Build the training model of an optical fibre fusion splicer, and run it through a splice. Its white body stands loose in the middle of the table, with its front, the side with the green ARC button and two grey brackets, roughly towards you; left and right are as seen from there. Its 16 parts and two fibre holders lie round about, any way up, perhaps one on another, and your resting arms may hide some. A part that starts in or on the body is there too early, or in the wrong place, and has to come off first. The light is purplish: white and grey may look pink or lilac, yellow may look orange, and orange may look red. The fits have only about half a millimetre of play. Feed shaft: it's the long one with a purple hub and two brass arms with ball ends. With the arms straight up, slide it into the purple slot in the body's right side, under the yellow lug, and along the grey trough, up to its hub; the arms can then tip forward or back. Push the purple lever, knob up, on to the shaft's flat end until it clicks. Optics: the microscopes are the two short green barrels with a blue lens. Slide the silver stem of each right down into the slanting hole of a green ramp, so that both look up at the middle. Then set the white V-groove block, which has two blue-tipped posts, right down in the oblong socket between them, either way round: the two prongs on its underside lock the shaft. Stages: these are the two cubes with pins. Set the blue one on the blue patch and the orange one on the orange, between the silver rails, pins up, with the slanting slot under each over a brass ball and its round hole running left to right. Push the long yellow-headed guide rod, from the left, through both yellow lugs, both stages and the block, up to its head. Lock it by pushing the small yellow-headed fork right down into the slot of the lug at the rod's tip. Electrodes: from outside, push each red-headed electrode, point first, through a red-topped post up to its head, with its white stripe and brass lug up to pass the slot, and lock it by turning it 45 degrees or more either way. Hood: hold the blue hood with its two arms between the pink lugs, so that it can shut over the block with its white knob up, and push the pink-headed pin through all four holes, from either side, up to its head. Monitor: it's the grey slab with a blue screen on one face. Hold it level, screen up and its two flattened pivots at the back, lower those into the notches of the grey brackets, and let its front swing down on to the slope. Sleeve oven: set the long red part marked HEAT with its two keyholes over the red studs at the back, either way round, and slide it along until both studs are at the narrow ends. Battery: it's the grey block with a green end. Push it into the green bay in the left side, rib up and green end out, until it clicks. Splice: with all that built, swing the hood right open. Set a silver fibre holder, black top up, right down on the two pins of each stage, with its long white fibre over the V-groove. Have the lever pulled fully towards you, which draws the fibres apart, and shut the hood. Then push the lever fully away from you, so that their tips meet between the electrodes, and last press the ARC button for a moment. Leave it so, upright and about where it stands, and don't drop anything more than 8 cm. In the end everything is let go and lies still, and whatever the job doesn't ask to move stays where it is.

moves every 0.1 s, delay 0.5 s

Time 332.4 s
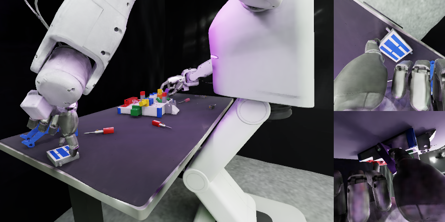C515 R499544513456577453590534472036e609477533 L430554351482597482425499566081e498442340

L500503500
L500502501
L500503501
L499503500
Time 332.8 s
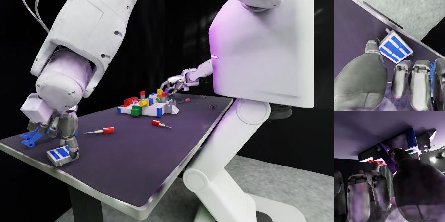C515 R499544513456577453590534472036e609477533 L430556350482597482425499566081e498443341

L500504500
L500502500
hold
hold
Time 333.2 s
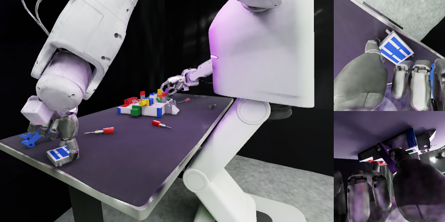C515 R499544513456577453590534472036e609477533 L430557351482597482425499566081e498444341

hold
hold
L500500501500500500475
L500500500500500500475
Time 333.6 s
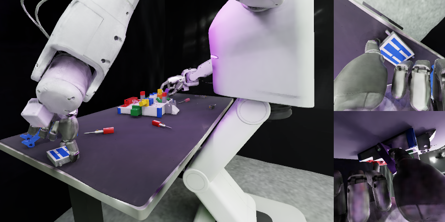C515 R499544513456577453590534472036e609477533 L429558350482597482425499566081e498445342

L500500500500500500490
L500500500500500500490
L500500500500500500490
L500494500
L500488500
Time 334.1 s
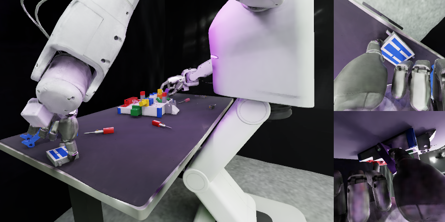C515 R499544513456577453590534472036e609477533 L429558350482597482425499566070e498445342

L500492500
L500492500
L500489499
L500486499
L500487499
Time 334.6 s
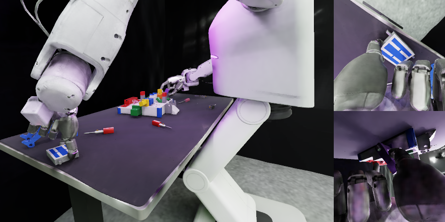C515 R499544513456577453590534472036e609477533 L429555351482597482425499566070e498444341

L500493500
hold
hold
hold
